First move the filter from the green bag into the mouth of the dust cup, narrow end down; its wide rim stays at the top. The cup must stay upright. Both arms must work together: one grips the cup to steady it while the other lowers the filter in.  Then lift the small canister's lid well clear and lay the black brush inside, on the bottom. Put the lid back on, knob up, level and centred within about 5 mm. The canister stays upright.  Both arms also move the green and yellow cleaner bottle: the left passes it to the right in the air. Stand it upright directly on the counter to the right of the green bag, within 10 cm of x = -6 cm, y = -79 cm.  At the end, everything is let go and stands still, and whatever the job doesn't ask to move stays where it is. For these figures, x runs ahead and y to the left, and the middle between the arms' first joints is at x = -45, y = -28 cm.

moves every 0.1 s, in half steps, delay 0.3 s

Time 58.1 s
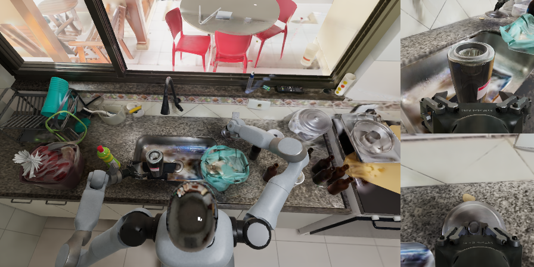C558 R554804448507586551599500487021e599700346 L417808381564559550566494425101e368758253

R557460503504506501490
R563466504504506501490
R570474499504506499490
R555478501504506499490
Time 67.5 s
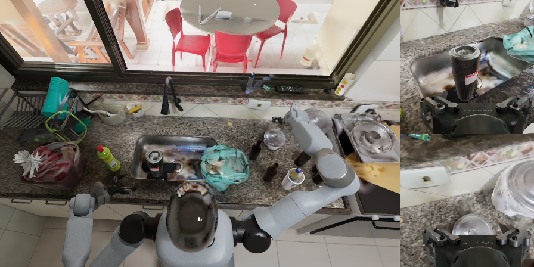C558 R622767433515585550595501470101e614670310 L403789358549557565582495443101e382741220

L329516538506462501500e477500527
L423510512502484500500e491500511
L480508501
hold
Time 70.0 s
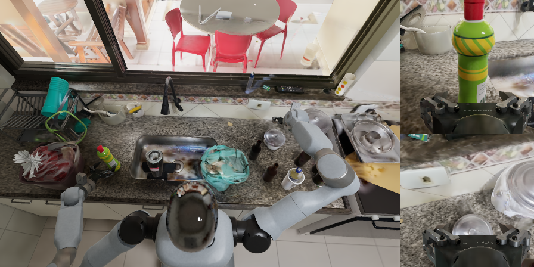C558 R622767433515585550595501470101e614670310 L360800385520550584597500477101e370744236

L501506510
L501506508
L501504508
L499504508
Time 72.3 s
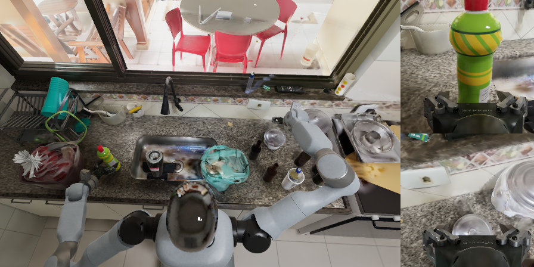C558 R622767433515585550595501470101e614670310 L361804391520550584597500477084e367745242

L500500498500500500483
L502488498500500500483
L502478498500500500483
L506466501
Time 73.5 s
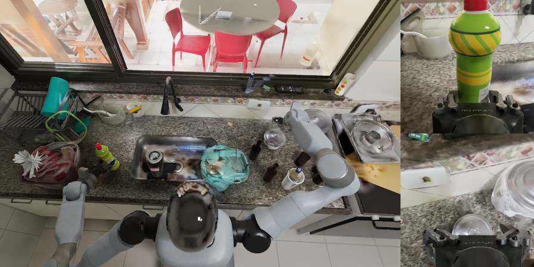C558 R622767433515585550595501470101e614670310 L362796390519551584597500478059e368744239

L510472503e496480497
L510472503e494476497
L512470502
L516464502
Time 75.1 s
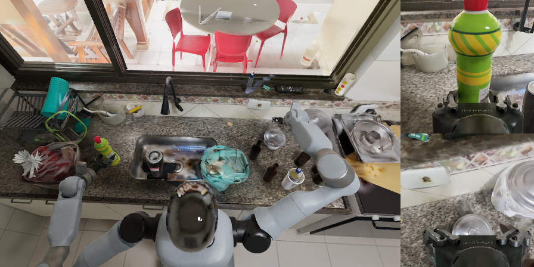C558 R622767433515585550595501470101e614670310 L370775389520551584597499478059e366732236

L512474500e496456497
L512476502
L514470502
L516464502
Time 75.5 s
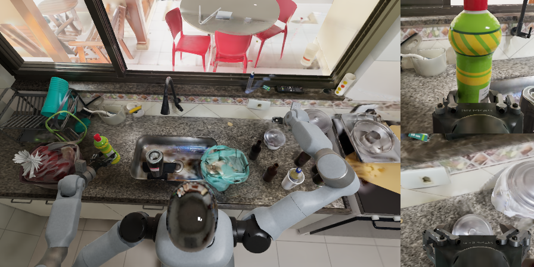C558 R622767433515585550595501470101e614670310 L372770389520550584597499478059e366729235

L512472502e500474498
L506482501e498474498
L504492501
L504494503
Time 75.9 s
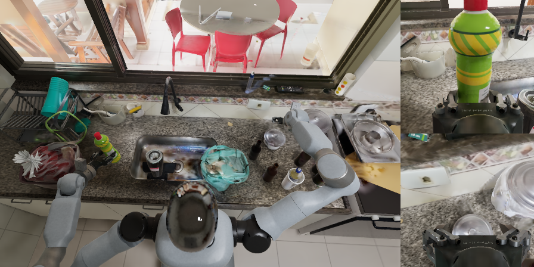C558 R622767433515585550595501470101e614670310 L374765389520551584597499477059e366726235

L504494503
L504494503
L504494503
L502494502
L500496502
hold
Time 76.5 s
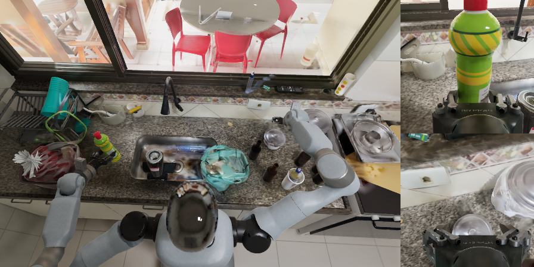C558 R622767433515585550595501470101e614670310 L374764389520551584597500477059e366723235

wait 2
L513498506500502500490e497500506
L545498523502512498490e485502526
L592496543503526496490e471504554
L636494555503536496490e458504582
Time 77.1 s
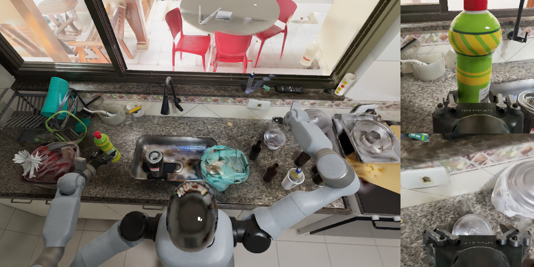C558 R622767433515585550595501470101e614670310 L375764389520550584597500477059e365723236

L671490559503544496490e453500607
L704488551503554496490e456496629
L724486534503560496490e462488644
L726488514504562498490e475480652
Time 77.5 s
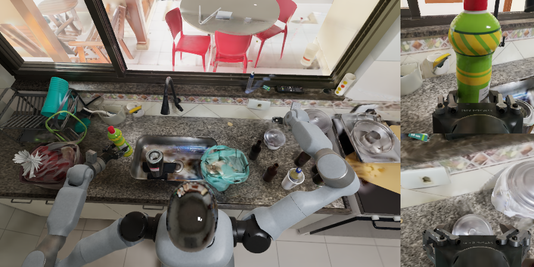C558 R622767433515585550595501470101e614670310 L396763398537548580591498458059e359723249

L724492490502562500490e488474657
L714496467500560502490e503466655
L695500447501558504490e517462647
L670504438501554506490e527458634
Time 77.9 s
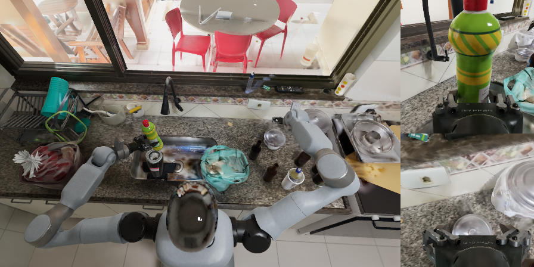C558 R622767433515585550595501470101e614670310 L442760404569544557565498424059e353720278

L635510437499548508490e535456615
L603512441499538508490e534464592
L571510457501526506490e528472565
L541508473501516504490e519482538
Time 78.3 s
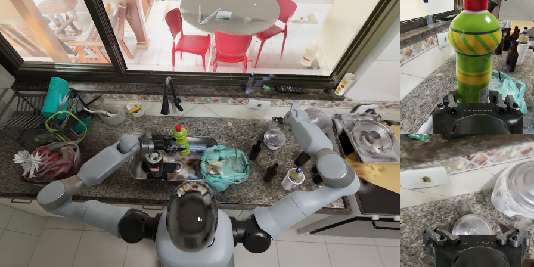C558 R622767433515585550595501470101e614670310 L481760392585547525529499404059e356713306

L513506490498506502490e508492515
L498502502
L497500504
hold
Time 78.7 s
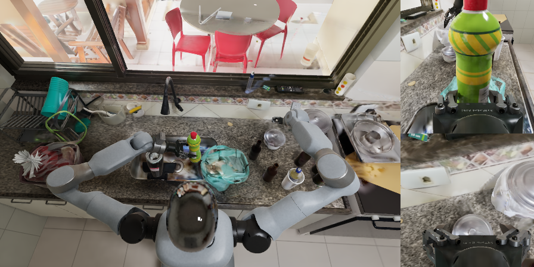C558 R622767433515585550595501470101e614670310 L495761384586550510512500401059e361707319

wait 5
R482488504502496500500e496494499
R436456520508486503500e487478494
R367414535515470506500e472456487
R307374533521456507500e457438479
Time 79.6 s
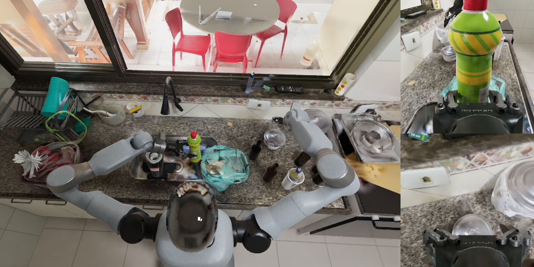C558 R622767433515585550595501470101e613669310 L494761384586550510512500401059e361707319

R260350512523444507500e445422465
R231342476523434505500e433416452
R219352433518430502500e424412439
R226374389514428498500e416416426
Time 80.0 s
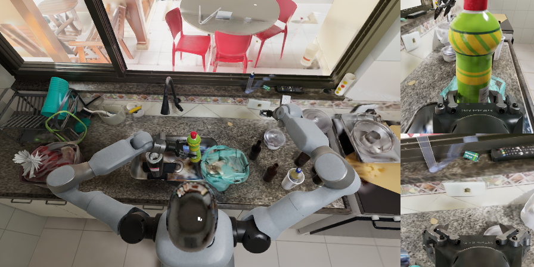C558 R592748439498579561599508493101e607660307 L494761384586550510512500401059e361707319

R248408352509430493500e413424414
R287446329504436487500e412436408
R328478320498444484500e416450406
R372504331494452483500e422462413
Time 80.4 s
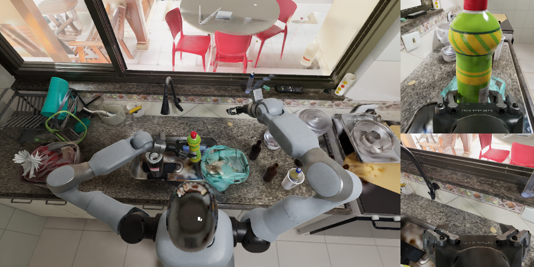C558 R537720423465571561590508542101e592644295 L494761384586550510512500401059e361707319

R411518354494462485500e434476424
R446524390494474487500e450486442
R473520433495486491500e469492464
R490510471498494496500e488498485
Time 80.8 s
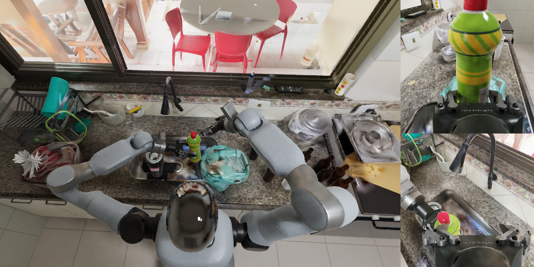C558 R504715390451576544568502573101e577634278 L494761384586550510512500401059e361707319

R499504492
hold
hold
hold
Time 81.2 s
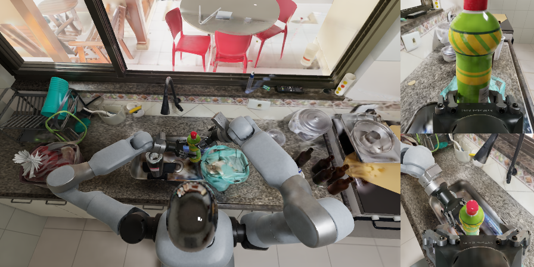C558 R499717378451579537561500579101e570633271 L494761384586550510512500401059e361707319

hold
R494510503
R489516505
R479532511
R474542515
R472550518
R474546515e507504556
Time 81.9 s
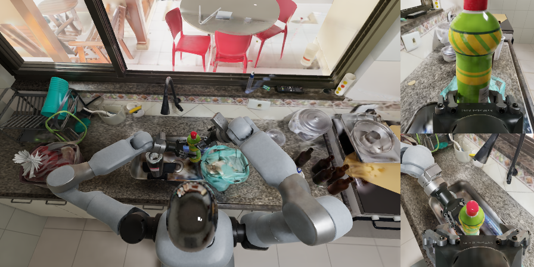C558 R497719379451579538561500579101e570632273 L494761384586550510512500401059e361707319

R483532508e524508545
R482524504
R485524508
R485524508
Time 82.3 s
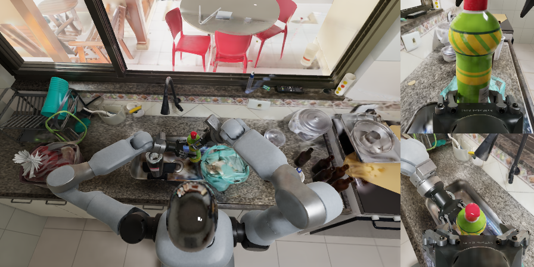C558 R493727383452579538562500579101e567632281 L494761384586550510512500401059e361707319

R489520505e518508532
R491514505e528512531
R490510503
R490510503
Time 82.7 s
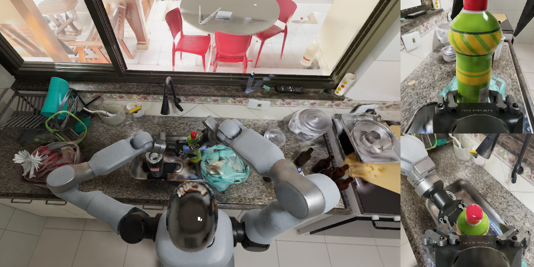C558 R490731385452579538561500579101e569633287 L494761384586550510512500401059e361707319

R493510507
R493510505e513508523
R495506505e519510520
R494502503498500502460
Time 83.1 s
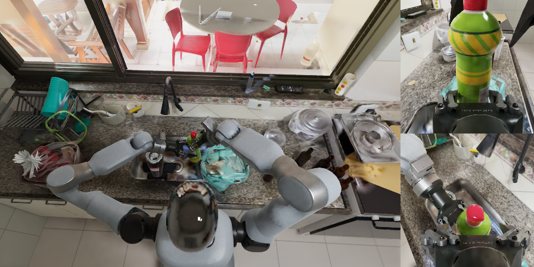C558 R489734385451579537561500579101e572634291 L494761384586550510512500401059e361707319

R496500502500500500460
R498500502500500500460
R498500502500500500471
R498500502500500500477
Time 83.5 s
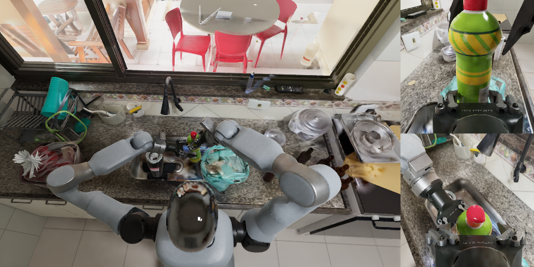C558 R488735386451579537561501579084e573635294 L494761384586550510512500401059e361707319

R498500502500500500477
R500498500500500500477
R500500500
L500500500502500500540
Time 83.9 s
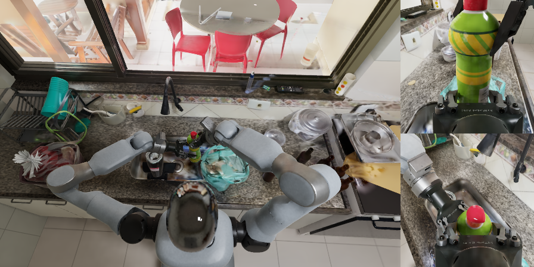C558 R488735386451579537561501579069e573635294 L494762385586550511512500401059e361707319

L500498500502500500540
L500500498500500500537
L500502498500500500519
L490496497500500500507
L479490497
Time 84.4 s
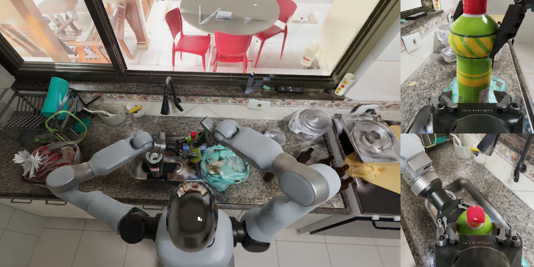C558 R488735386451579537561501579069e573635294 L494761385586549511512500401089e361707319

L475484497
L482488498
L482488498
L477486497
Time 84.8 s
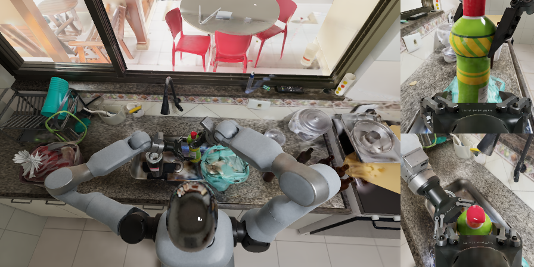C558 R488735386451579537561501579069e573635294 L492760384586549511512500401101e360708316

L473484497
L473484497
L474484499
L474484499
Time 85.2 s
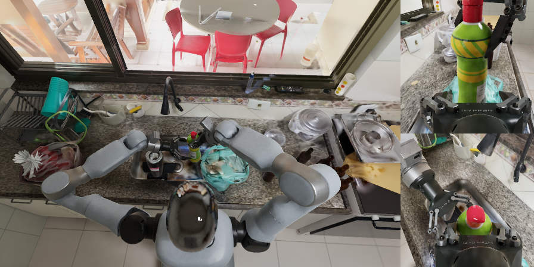C558 R488735386451579537561501579069e573635294 L488757383586549511512500401101e358708313

L474484501
L482488500
L480488501
L476486499
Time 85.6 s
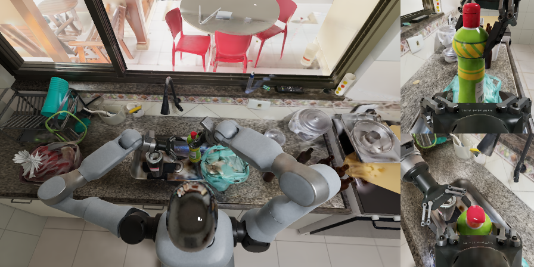C558 R488735386451579537561501579069e573635294 L483754383586549511512500401101e356709308

L474484501
L480488501
L488494502
L496498502
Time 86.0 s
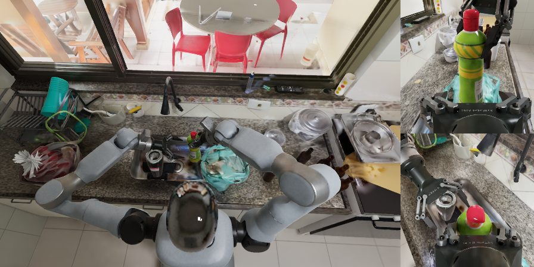C558 R488735386451579537561501579069e573635294 L479751382586549511512500401101e355710305

hold
hold
R511492511502502500490e503500496
R543472535506506501490e516502486
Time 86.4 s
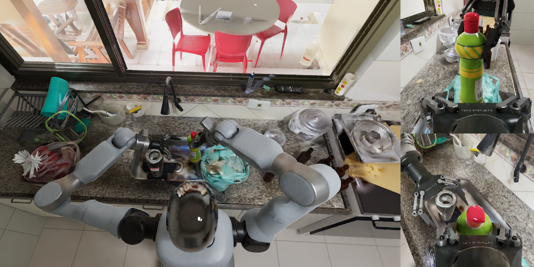C558 R488735386451579537561501579069e574635294 L477750382586549511512500401101e355711304

R589446565510512503490e535506473
R643422593515520504490e549510459
R690410599516524502490e560516450
R735412591514530502490e569524443
R771424571512534502490e575532440
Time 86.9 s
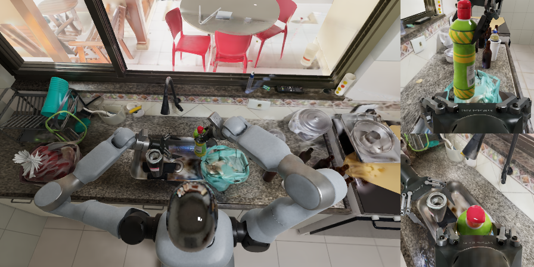C558 R500729394453577543565498576069e578636290 L477750382586549511512500401101e355711304

R797448539506536501490e577538438
R801478506500538502490e575544440
R791508475497538504490e570550445
R766536448491534505490e564550450
